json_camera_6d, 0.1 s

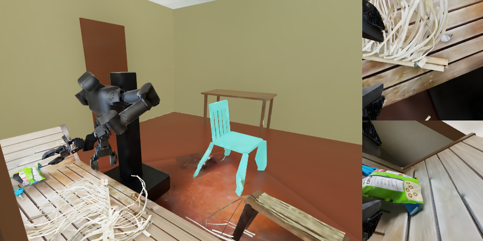R -984 300 1371, -79 49 -38, -2 59 80, 73. L -450 281 1118, -14 87 48, 84 -16 53, 69. Camera 790, 0 -96 -28
{"right": {"position": [-0.984, 0.300, 1.371], "rotation": [-0.618, -0.639, 0.457, -0.021, 0.595, 0.804], "gripper": 0.073}, "left": {"position": [-0.450, 0.281, 1.118], "rotation": [-0.530, -0.474, 0.703, 0.836, -0.156, 0.525], "gripper": 0.069}}

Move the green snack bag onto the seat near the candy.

{"right": {"position": [-0.987, 0.311, 1.365], "rotation": [-0.617, -0.618, 0.487, 0.013, 0.611, 0.791], "gripper": 0.072}, "left": {"position": [-0.450, 0.281, 1.118], "rotation": [-0.531, -0.473, 0.703, 0.836, -0.156, 0.527], "gripper": 0.070}}
